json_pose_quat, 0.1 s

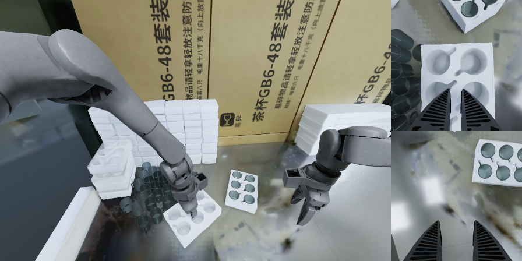R 389 -359 182, 1 0 -100, 98 -21 1, 75. L 430 49 98, 13 -10 -99, -80 -60 -4, 24. Base. Camera 51 24 778, 84 1 -55, 1 -100 0
{"right": {"position": [0.389, -0.359, 0.182], "rotation": [0.003, 0.778, 0.629, 0.002], "gripper": 0.075}, "left": {"position": [0.430, 0.049, 0.098], "rotation": [0.017, 0.891, -0.447, 0.080], "gripper": 0.024}, "base": [0.000, 0.000, 0.000]}

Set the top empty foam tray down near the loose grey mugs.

{"right": {"rotation": [0.002, 0.778, 0.628, 0.001], "gripper": 0.074}, "left": {"position": [0.399, 0.035, 0.068], "rotation": [0.004, 0.897, -0.435, 0.075], "gripper": 0.021}}
